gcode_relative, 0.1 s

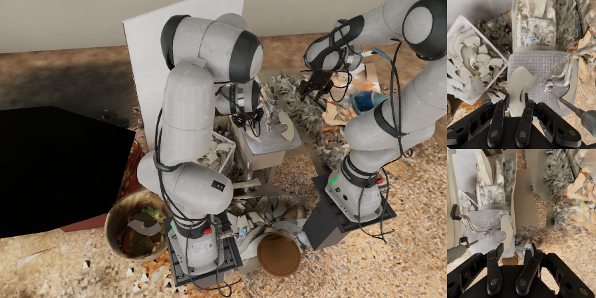R 380 -308 137, 1 12 -99, -10 -99 -12, 69. L 375 -35 48, 0 -17 -98, -6 -98 17, 40. Camera -361 316 990, 56 -18 -81, -29 -96 1

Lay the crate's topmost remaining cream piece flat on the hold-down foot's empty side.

T1 G91 G1 X0.0 Y0.0 Z0.0 A0.0 B0.0 C0.0 S68.8
T2 G91 G1 X-0.1 Y-0.7 Z-5.3 A0.0 B0.0 C0.0 S0.1
